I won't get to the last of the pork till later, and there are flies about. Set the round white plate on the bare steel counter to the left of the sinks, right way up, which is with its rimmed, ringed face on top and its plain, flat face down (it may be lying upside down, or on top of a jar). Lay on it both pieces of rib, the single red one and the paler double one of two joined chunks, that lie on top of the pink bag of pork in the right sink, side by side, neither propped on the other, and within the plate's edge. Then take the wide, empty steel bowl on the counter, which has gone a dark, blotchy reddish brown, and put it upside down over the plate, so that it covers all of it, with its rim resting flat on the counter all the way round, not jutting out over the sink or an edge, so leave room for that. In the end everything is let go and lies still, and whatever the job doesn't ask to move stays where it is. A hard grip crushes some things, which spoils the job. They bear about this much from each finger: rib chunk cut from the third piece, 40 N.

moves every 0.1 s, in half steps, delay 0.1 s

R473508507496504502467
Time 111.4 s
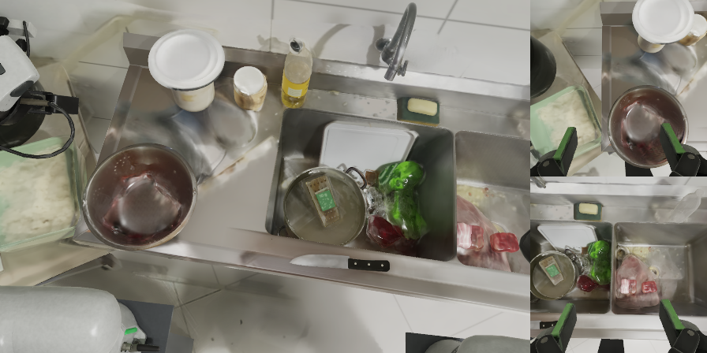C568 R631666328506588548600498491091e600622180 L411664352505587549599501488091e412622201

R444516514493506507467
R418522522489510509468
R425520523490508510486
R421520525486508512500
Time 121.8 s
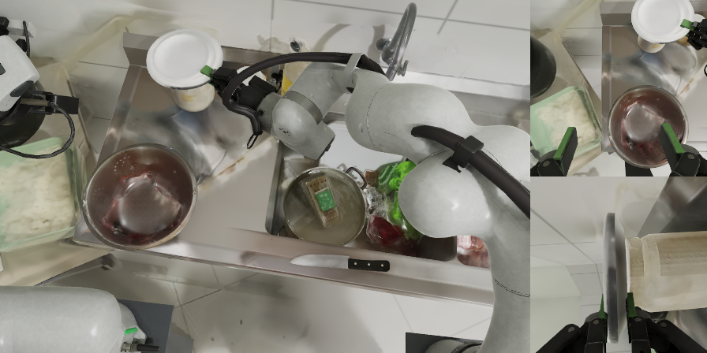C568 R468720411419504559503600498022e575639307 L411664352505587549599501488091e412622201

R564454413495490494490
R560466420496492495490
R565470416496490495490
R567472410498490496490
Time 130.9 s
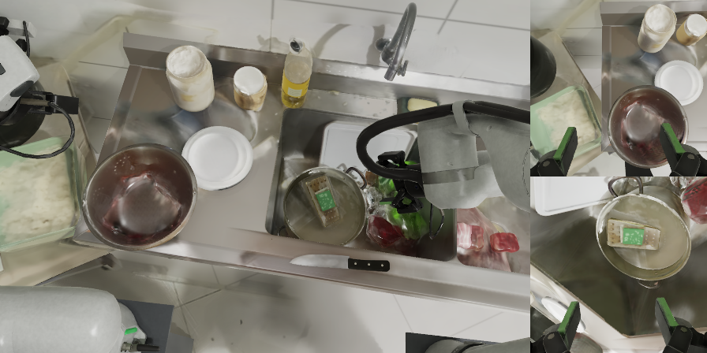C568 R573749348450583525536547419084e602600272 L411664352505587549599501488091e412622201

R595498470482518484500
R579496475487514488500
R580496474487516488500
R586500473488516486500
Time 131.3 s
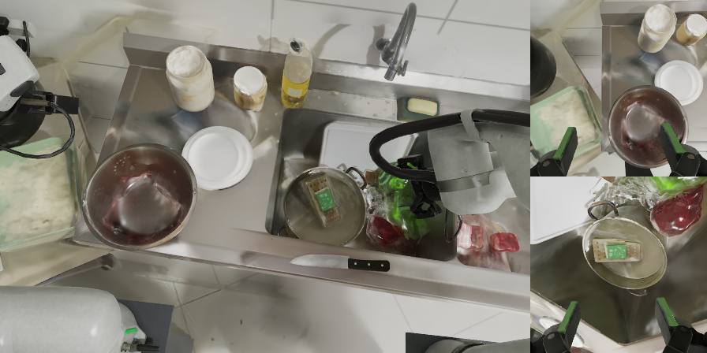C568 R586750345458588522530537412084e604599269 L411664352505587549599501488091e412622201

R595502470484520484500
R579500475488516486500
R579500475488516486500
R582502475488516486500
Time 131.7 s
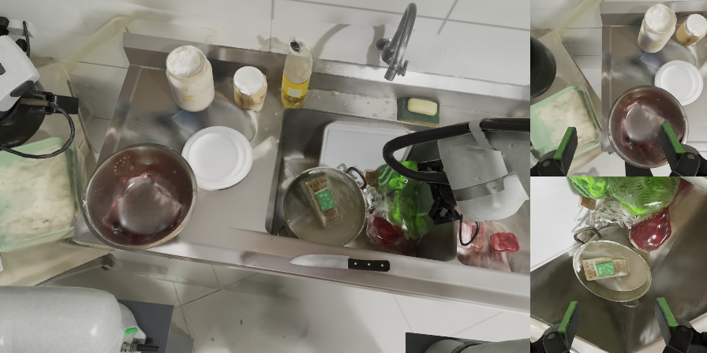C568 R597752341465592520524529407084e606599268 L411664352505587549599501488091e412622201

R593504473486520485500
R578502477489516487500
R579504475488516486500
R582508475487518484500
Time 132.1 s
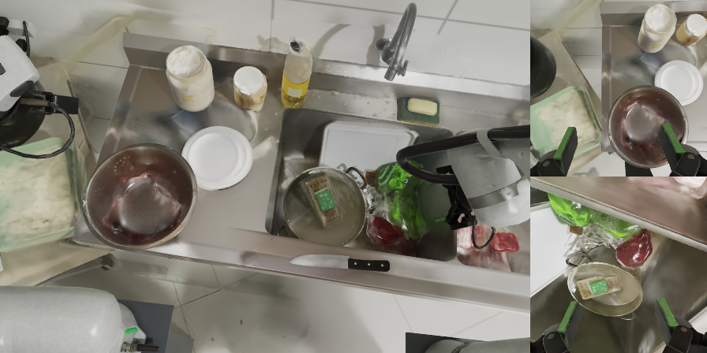C568 R609753338472595516516521404084e608599268 L411664352505587549599501488091e412622201

R591512472486522482500
R573512476490516486500
R576520476489516485500
R579530475486518482500
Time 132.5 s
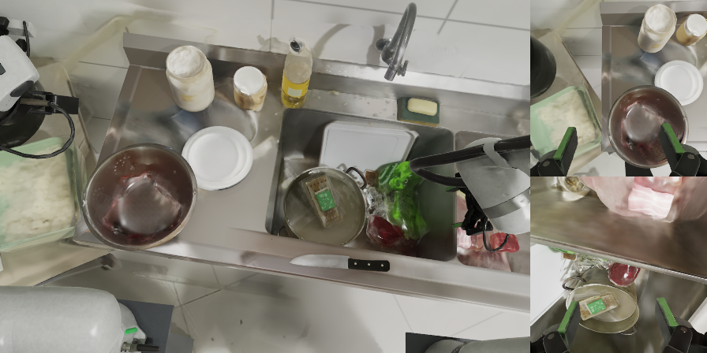C568 R620755335480597513506514401084e610599268 L411664352505587549599501488091e412622201

R589540472483522478500
R569538478487516484500
R564554479486514482500
R560568481484514481500
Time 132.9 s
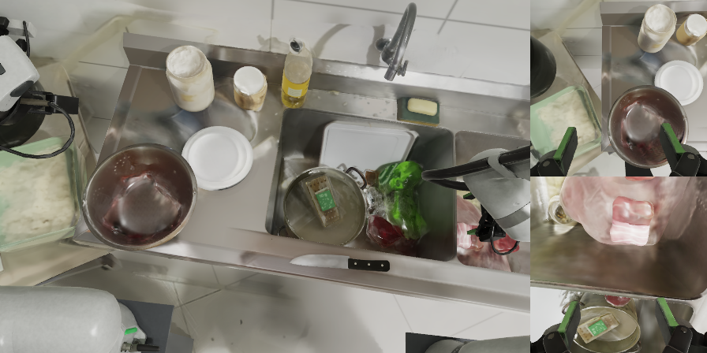C568 R631758330488599509496508400084e612600270 L411664352505587549599501488091e412622201

R564578482483516478500
R550568492486510482500
R538570502490504486500
R525568510493500490500
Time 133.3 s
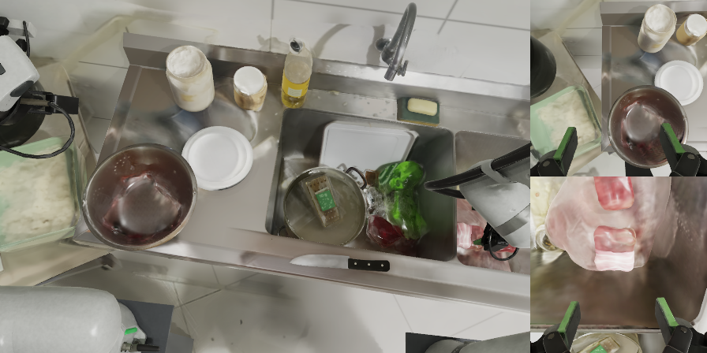C568 R638766326495600503488502401084e612603278 L411664352505587549599501488091e412622201

R517564514496500492500
R510562514
R510554514
R511548513
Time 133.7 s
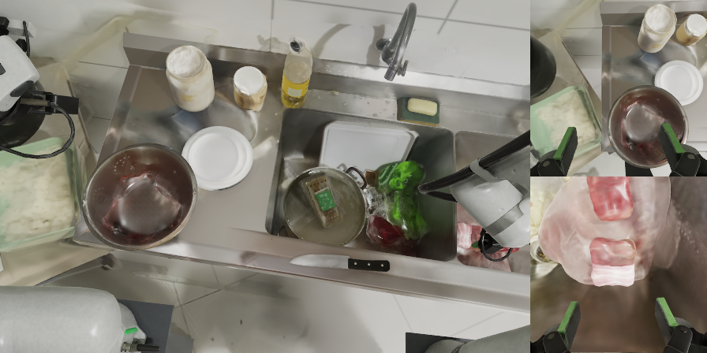C568 R639772326499600500486500401084e613608286 L411664352505587549599501488091e412622201

R511542513
R509538511
R506536512
R506536512500498500500
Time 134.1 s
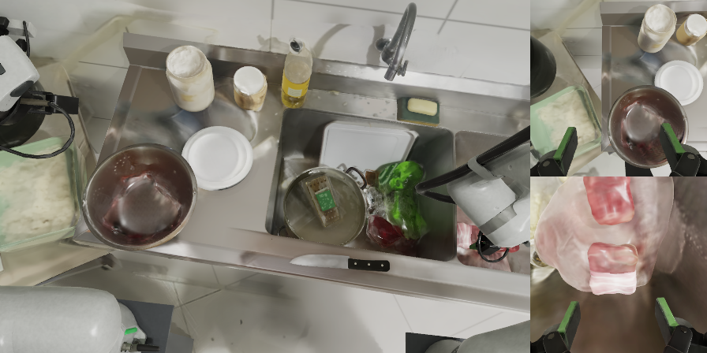C568 R640777326499600500486500401084e616611291 L411664352505587549599501488091e412622201

R505532511
R505526511
R505522511
R503518512
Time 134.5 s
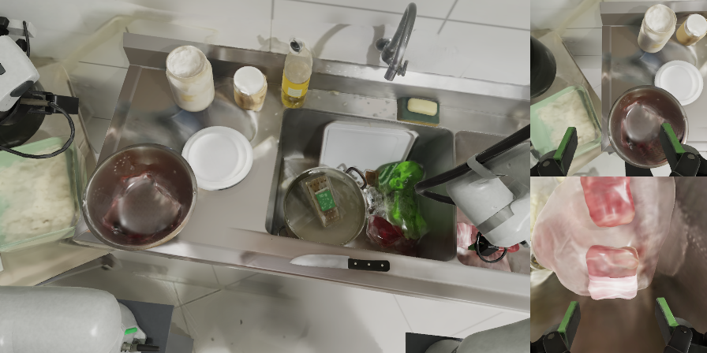C568 R640779326499600500485499401084e617613293 L411664352505587549599501488091e412622201

R503516512
R503516510
R503514507
R502512504
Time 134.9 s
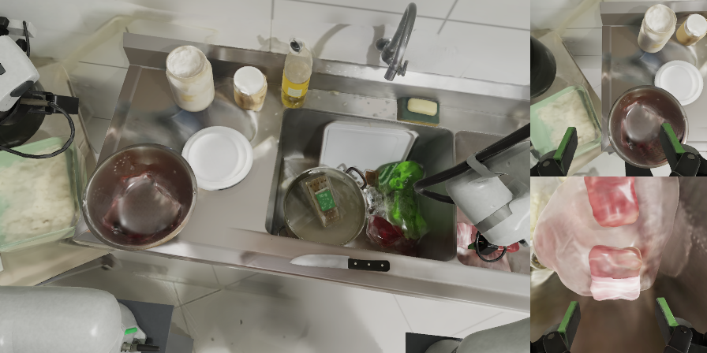C568 R640780327499600500486500401084e618614294 L411664352505587549599501488091e412622201

R502508504
hold
hold
R498496499
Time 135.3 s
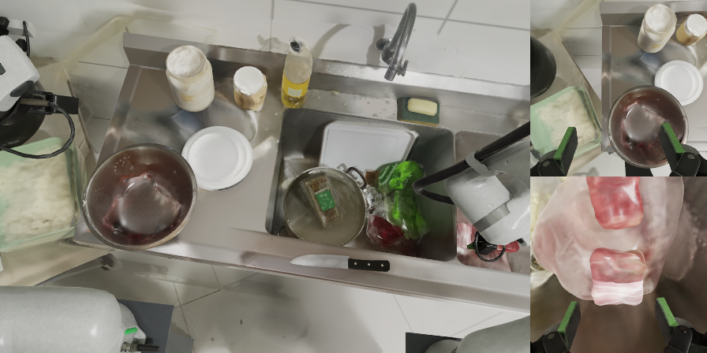C568 R641782327499600500486500401084e619616295 L411664352505587549599501488091e412622201

R498494499
R498494499
R500494497
R500494497
R500494497
R500494497
R500494497
R500524497500502500500
R500554497500506500500
R501584496498508499500
R502586497498506499500
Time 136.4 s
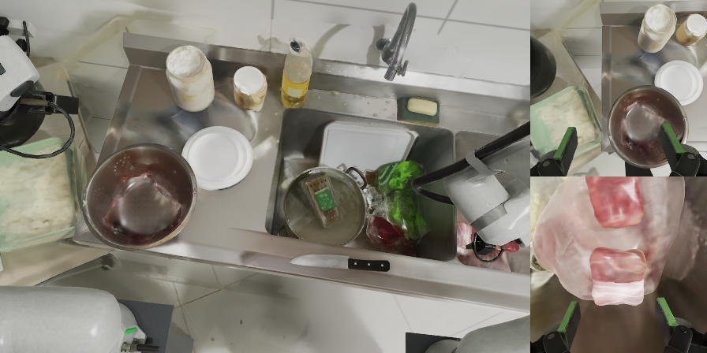C568 R640783327500600501485501401084e620617296 L411664352505587549599501488091e412622201

R504572501
R503552507
R500530510
R499516512
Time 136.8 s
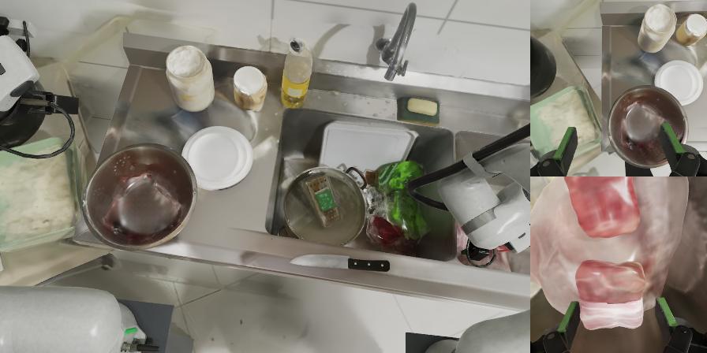C568 R641791326500600500483500401084e626624301 L411664352505587549599501488091e412622201

R497512510
R497510508
R498512503499500502460
R499512502499500502460
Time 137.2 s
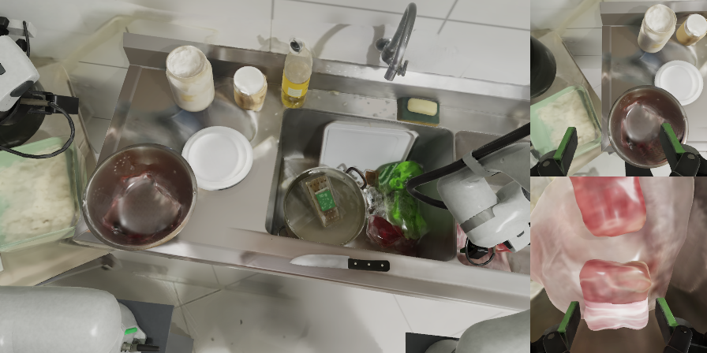C568 R641791327500600500483500401083e627625302 L411664352505587549599501488091e412622201

R500510500499500502460
R501508498499500502460
R501508498499500502460
R501508498499500502460
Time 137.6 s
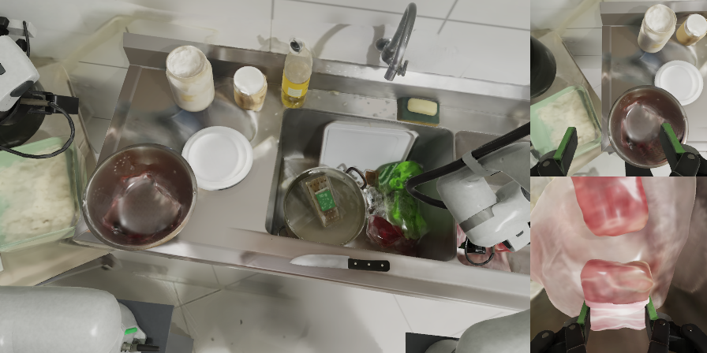C568 R641792327500600500483500401057e627625302 L411664352505587549599501488091e412622201

R501506498499500502460
R501506498
R501506498
R501506498
R501506498
R501458498
R501410498
R497362500
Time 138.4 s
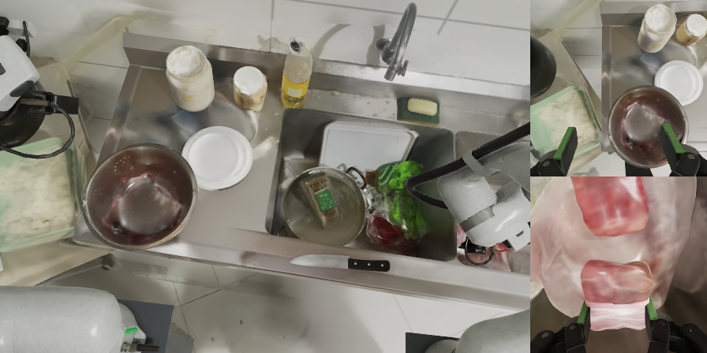C568 R641792327500600500483499401057e625624301 L411664352505587549599501488091e412622201

R489320505504498501490
R470342504506500502490e415374361
R438342500511494508490e455376333
R430348494512488511490
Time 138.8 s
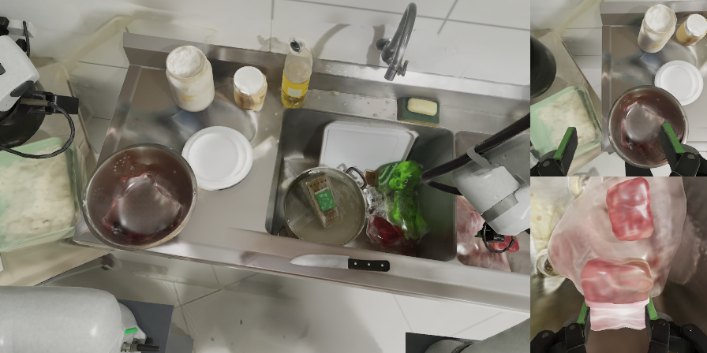C568 R645775331502600500486501401057e611612292 L411664352505587549599501488091e412622201

R421370498511486513490
R403390502510486514490
R384414504507486515490
R405440496505490511490
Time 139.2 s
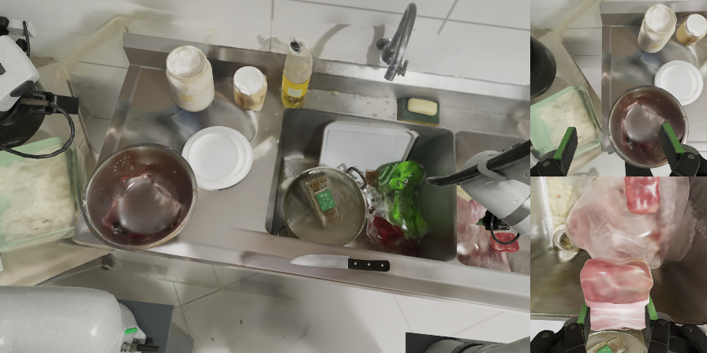C568 R637759335498600505494505400057e609602276 L411664352505587549599501488091e412622201

R407454495501490508490
R405462496501490506490
R394462501499490504490
R408466498501492506490
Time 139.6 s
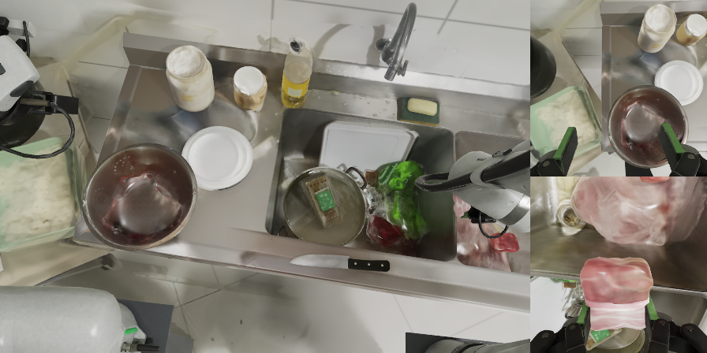C568 R624754338495600506501506400057e608599269 L411664352505587549599501488091e412622201

R402466499500492507490
R402466499498492506490
R392464504499492504490
R409464504499494504490
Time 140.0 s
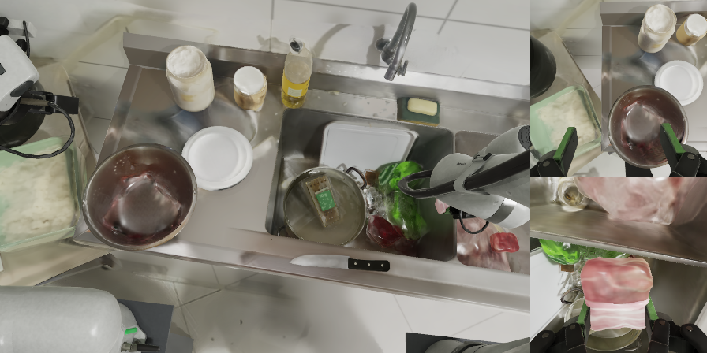C568 R614753340494600505506505400057e606599268 L411664352505587549599501488091e412622201

R407466503499492502490
R407468503499492502490
R399468504497492500490
R416470501497494500490
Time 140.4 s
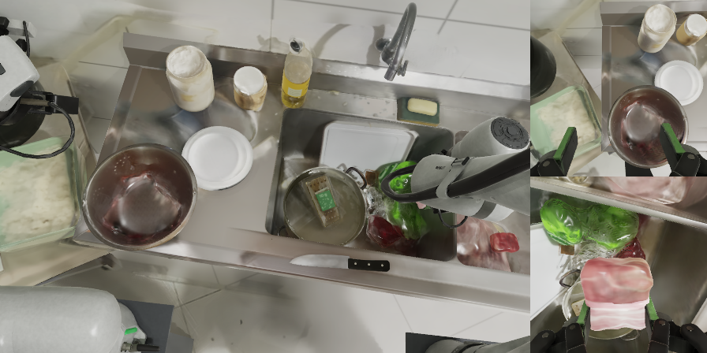C568 R601752343493600504511505401057e603599268 L411664352505587549599501488091e412622201

R414472503497492500490
R414474503497492500490
R405476506497492498490
R422480503497494498490
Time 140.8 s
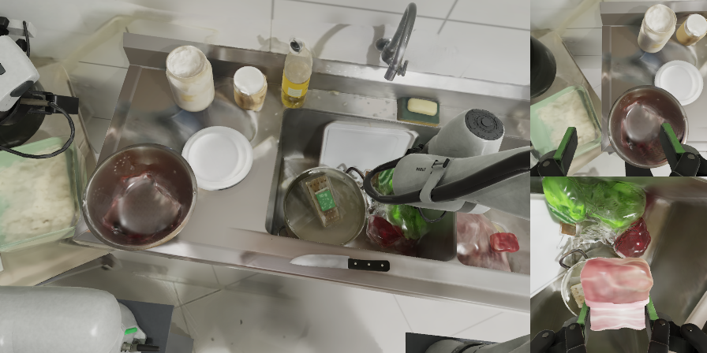C568 R587749345492600503516504401057e600599268 L411664352505587549599501488091e412622201

R420486505496494495490
R419490506496494495490
R411492508495492494490
R427492507496494495490
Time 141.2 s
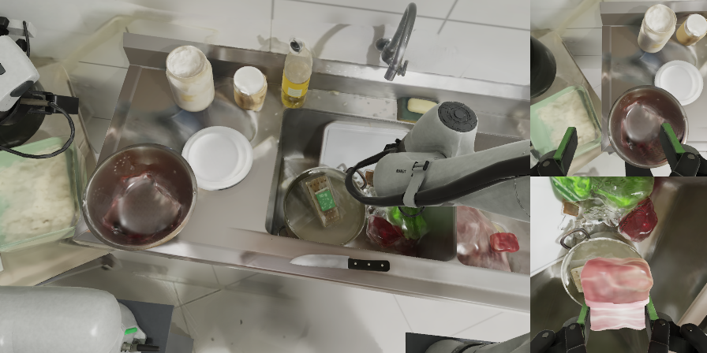C568 R575748347492600502521503402057e597600269 L411664352505587549599501488091e412622201

R425492508497494493490
R423492509497494493490
R413490509497494493490
R428490508497496493490
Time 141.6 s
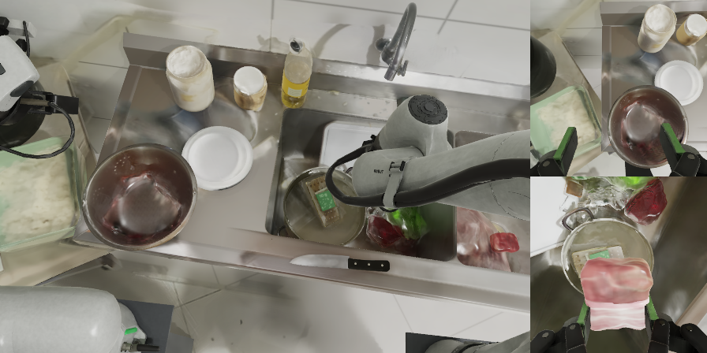C568 R563748349492600500525502403057e593601271 L411664352505587549599501488091e412622201

R425490508499494492490
R424490510499494492490
R416490511499494492490
R430490509499496492490
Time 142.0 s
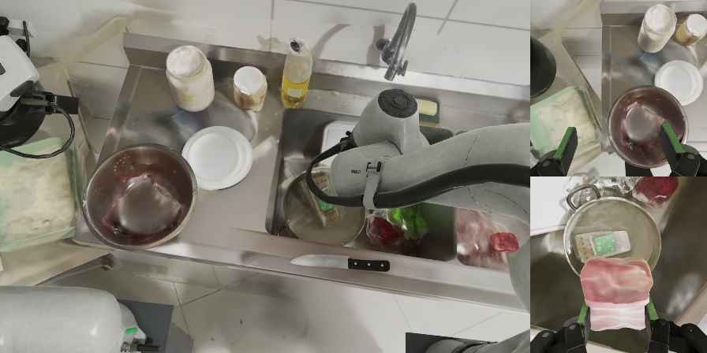C568 R552748351493600499529501404057e589603273 L411664352505587549599501488091e412622201

R429490511499494492490
R426490511499494492490
R416488514500494490490
R431488510501496491490
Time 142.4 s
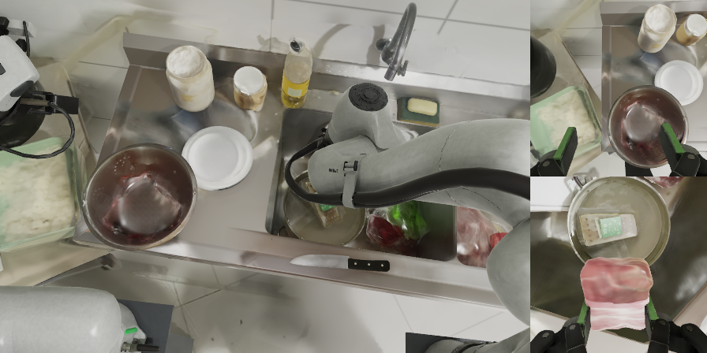C568 R540748352493600498533500406057e584605276 L411664352505587549599501488091e412622201

R429488511501496491490
R426488511501494491490
R418486515501494491490
R434486514501496491490
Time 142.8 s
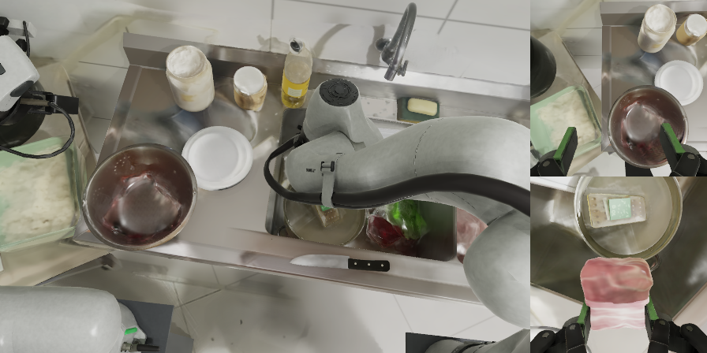C568 R527748354494600497538500407057e579609279 L411664352505587549599501488091e412622201

R431486514503496490490
R427486517503496490490
R417484517503494490490
R432484513504496491490
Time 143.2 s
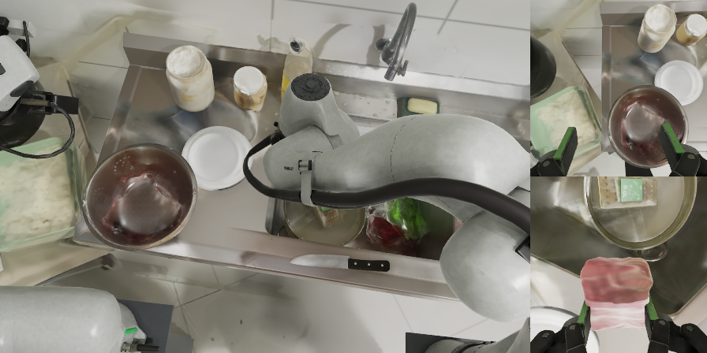C568 R517748356495600496541499409057e574612281 L411664352505587549599501488091e412622201

R428486515504496491490
R427486517505496489490
R418484518505494489490
R432484516505496489490
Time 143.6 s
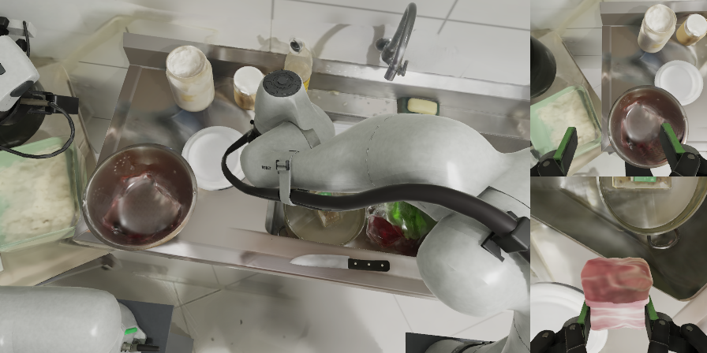C568 R505748357495600496545498411057e569617283 L411664352505587549599501488091e412622201

R428484518505496489490
R426482518507496490490
R419480521507496490490
R431480517507498490490
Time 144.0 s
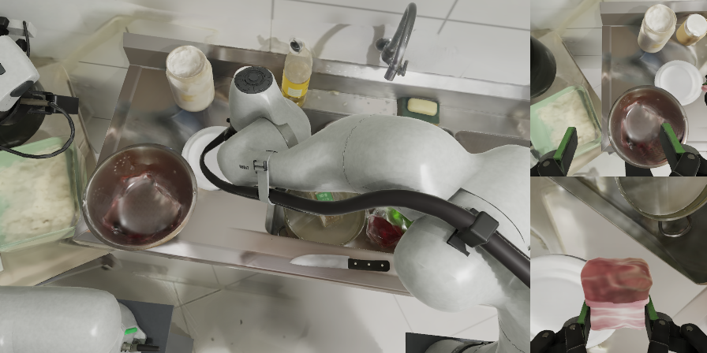C568 R493748359496600496549498413057e564622285 L411664352505587549599501488091e412622201

R438482517507498490490
R447482516509498491490
R454480516509500491490
R461478514509500491490
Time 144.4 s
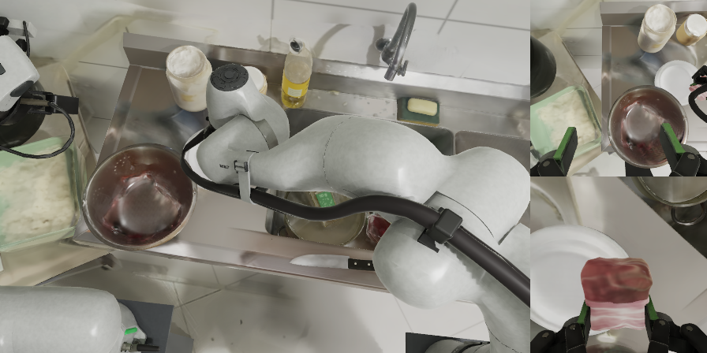C568 R482749361496600496552499414057e559628287 L411664352505587549599501488091e412622201

R467478511507502490490
R473478510507502490490
R479478509509502491490
R481476509510502490490
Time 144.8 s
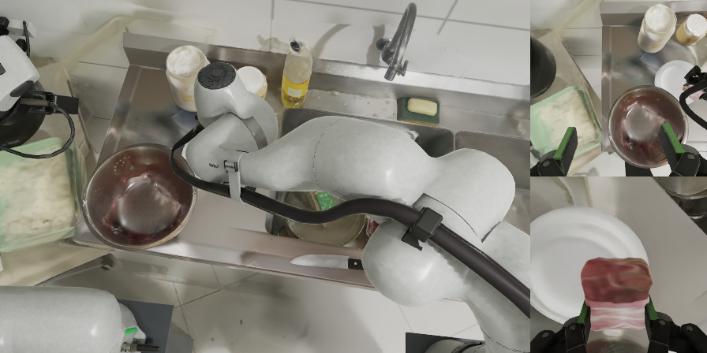C568 R478749361496600496553499415057e557631288 L411664352505587549599501488091e412622201

R483476507510502490490
R483476507508502489490
R485476507507502490490
R493476507509504491490
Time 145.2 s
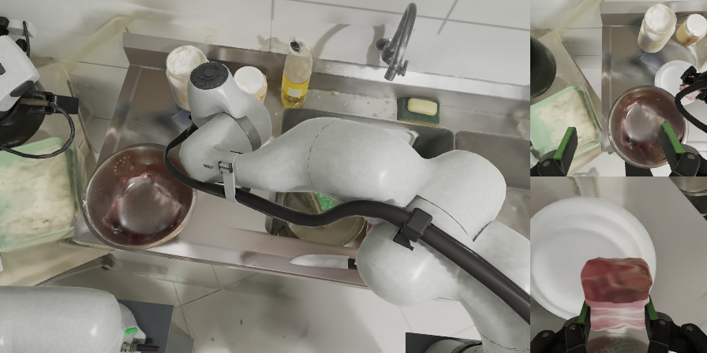C568 R475749362496600496554499416057e555633288 L411664352505587549599501488091e412622201

R498476506509504491490
R502476504509504491490
R502474504509504491490
R502474504509504491490
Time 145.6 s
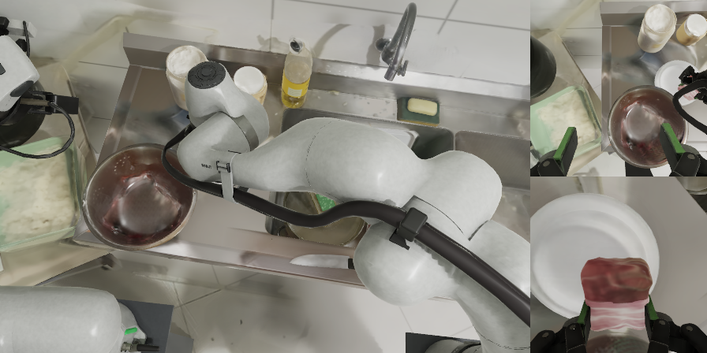C568 R474749362496600496554499416057e555634288 L411664352505587549599501488091e412622201

R502476501506504492490
R503480500505504493490
R506486499
R507492500
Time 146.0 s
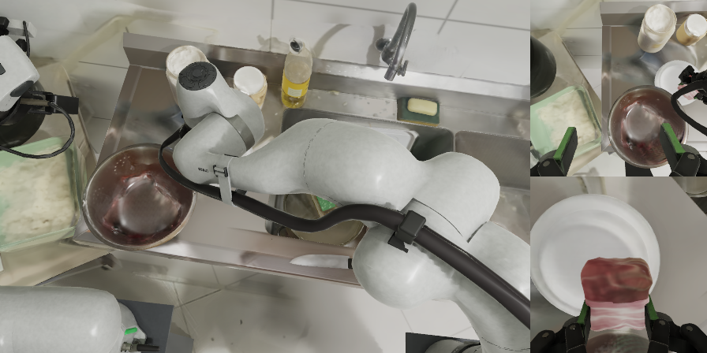C568 R473747363499600499553500415057e554634288 L411664352505587549599501488091e412622201

R510494500
R508496499
R507498497
R505500496
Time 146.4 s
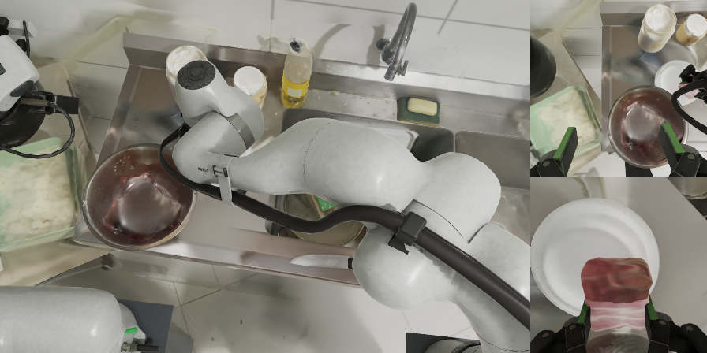C568 R474746363500600500552500415057e554634287 L411664352505587549599501488091e412622201

R503502495
R503502495
R503502495
hold
hold
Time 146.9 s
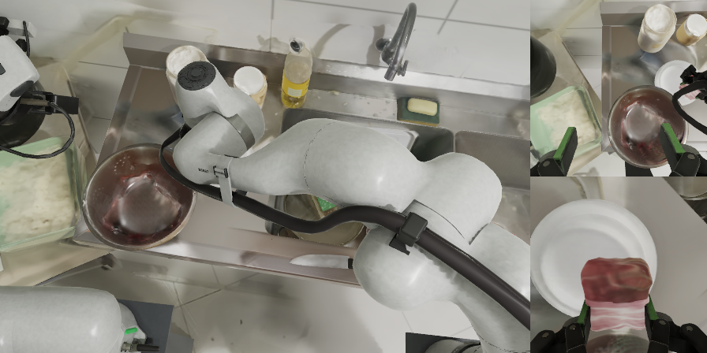C568 R475746362501600500552499415057e554633287 L411664352505587549599501488091e412622201

hold
R496500502
R496500502
R496502502
R496502502
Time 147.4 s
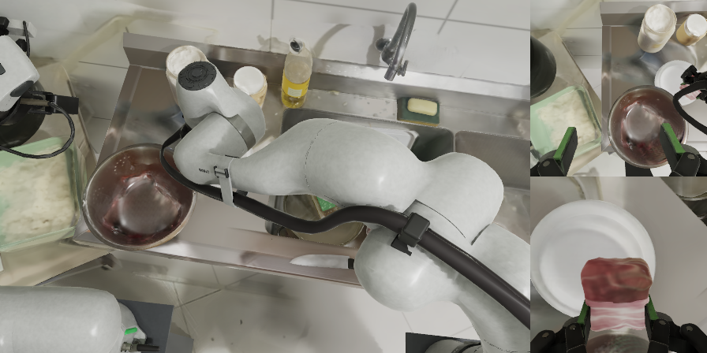C568 R475746362501600500552499415057e555633287 L411664352505587549599501488091e412622201

hold
hold
R500532503
R502562501
R502590504
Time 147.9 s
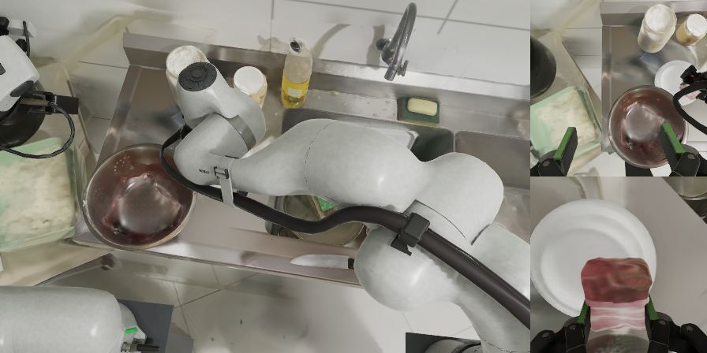C568 R475747362500600500552500415057e554633287 L411664352505587549599501488091e412622201

R499578504
R495556507
R491528509
R491510509
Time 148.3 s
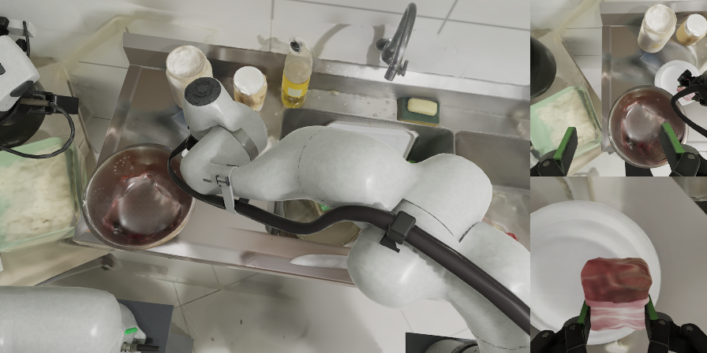C568 R476756362501600500552500415057e553637288 L411664352505587549599501488091e412622201

R491508509
R491508509
R491508509
R493510507499500502514
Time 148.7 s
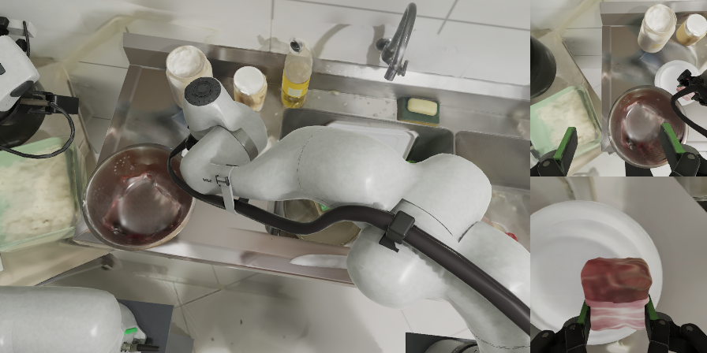C568 R476756362500600501552500415057e553637288 L411664352505587549599501488091e412622201

R495510504497500500513
R497508500497500500513
R500506497497500500508
R502500497
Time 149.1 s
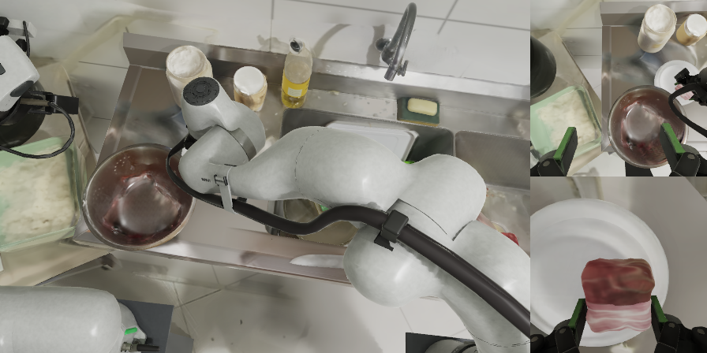C568 R475757363500600501552501415070e552639289 L411664352505587549599501488091e412622201

R502496497
R502494497
R501494496
R501494496
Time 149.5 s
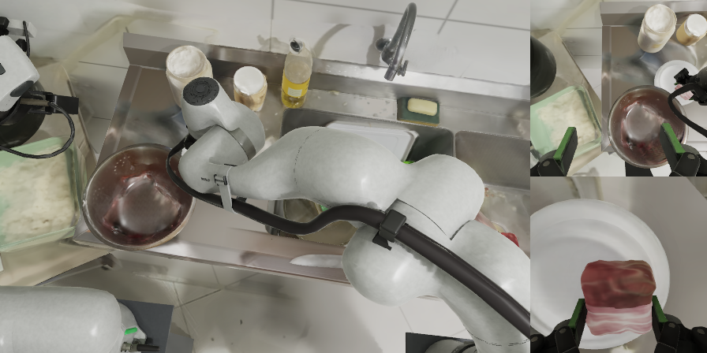C568 R475758363500600500552500415070e552639289 L411664352505587549599501488091e412622201

R501496496
R501496496
R503466495
R503436495
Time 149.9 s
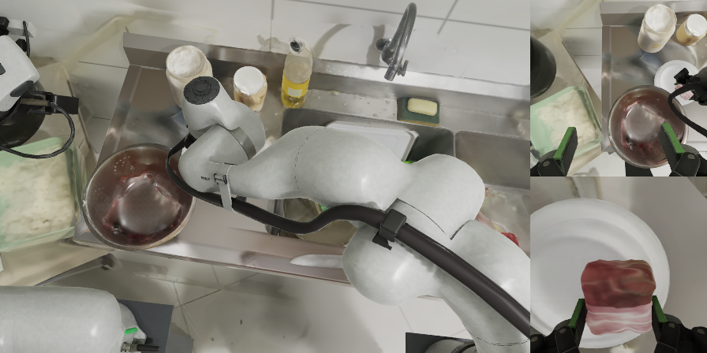C568 R475758363500600500552500415070e552639289 L411664352505587549599501488091e412622201

R506408495
R508412496
R539436491
R571464487498504499500
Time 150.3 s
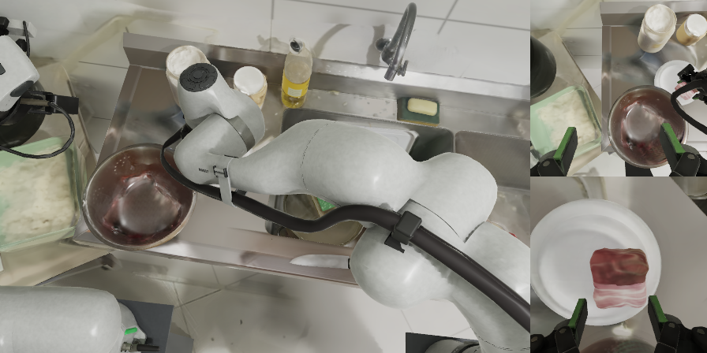C568 R474747364500600500552500415070e554634288 L411664352505587549599501488091e412622201

R599484482497506498500
R586492480
R587496478 L520520500493498503461
R587502474500504503500 L541542497487494508461
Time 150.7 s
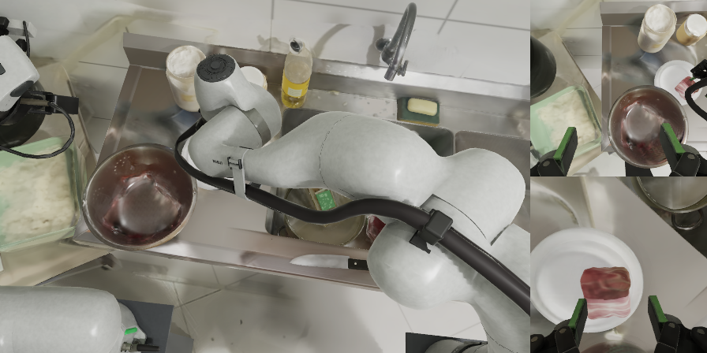C568 R484744363501600498551497414070e559628287 L411664352505587549599501488090e413622201

R599506472500506503500 L560562496480492510462
R587506474 L556562498480492510478
R592502475 L558566497479492509500
R593502473502506504500 L561568497480492508500
